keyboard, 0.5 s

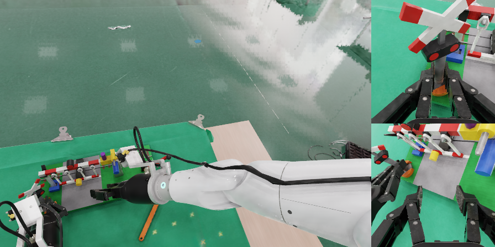R -185 646 256, -73 65 21, 63 54 56, 50. L -355 693 233, -46 53 71, 85 2 53, 14. Camera 742, 7 77 63, 100 -9 0

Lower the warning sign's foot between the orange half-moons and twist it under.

L> e16 l1 x14
